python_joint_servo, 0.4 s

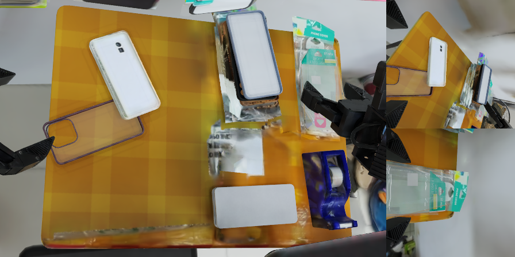R joints 6 -77 28 -122 -87 13 -39, 417 -339 33, 65 -2 -76, -2 -100 0, 83. L joints 33 50 23 -138 26 36 -47, 342 213 144, 40 -68 -62, -86 -50 -1, 103. Camera 154 194 903, 19 -27 -94, -6 -96 27
right.servo_j([0.105, -1.347, 0.494, -2.127, -1.512, 0.220, -0.675])
right.gripper.move(0.083)
left.servo_j([0.580, 0.868, 0.403, -2.405, 0.456, 0.637, -0.818])
left.gripper.move(0.103)

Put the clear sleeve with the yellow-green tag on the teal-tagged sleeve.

right.servo_j([0.100, -1.316, 0.503, -2.103, -1.488, 0.214, -0.667])
right.gripper.move(0.072)
left.servo_j([0.618, 0.839, 0.453, -2.394, 0.452, 0.630, -0.822])
